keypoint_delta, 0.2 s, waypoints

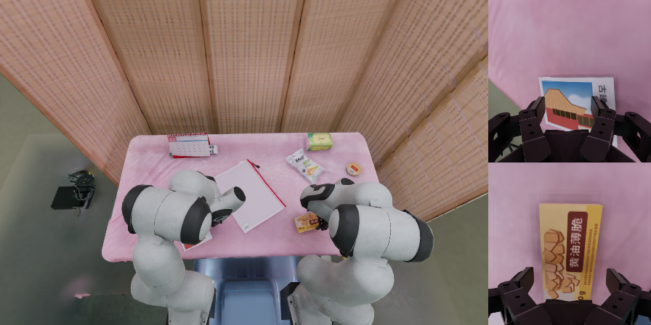R 340 1203 424, -19 98 -6, 30 0 -95, 85. L -201 1215 382, -59 79 -18, 75 62 24, 57. Camera 1256, 1 85 52, 100 -1 0

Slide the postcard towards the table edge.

R500500500502500495499500504 L497513489499501498494492499
